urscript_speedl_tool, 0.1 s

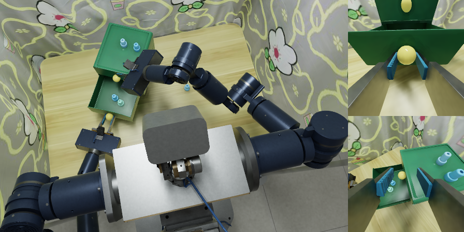R -191 936 425, -68 64 36, 47 0 88, 42. L -274 1112 286, 22 29 93, 97 1 -24, 31. Camera 1227, 0 97 26, 100 0 0

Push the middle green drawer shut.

speedl(in_tool([-0.013, 0.168, 0.165, -0.20, 0.23, 0.21]), a=5) # right
rq_move(138) # right
speedl(in_tool([0.000, 0.000, 0.000, 0.00, 0.00, 0.00]), a=5) # left
rq_move(255) # left
